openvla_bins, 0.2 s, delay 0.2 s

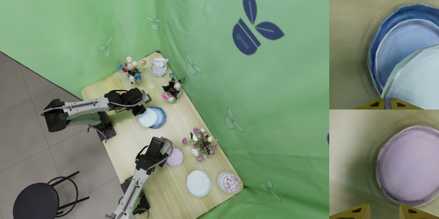R -9 244 911, 34 11 93, 80 49 -35, 22. L -124 -3 991, 50 21 84, 51 71 -49, 2. Camera 1035, 0 -24 -97

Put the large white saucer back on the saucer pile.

128 128 128 128 128 128 60 128 128 128 128 128 128 0
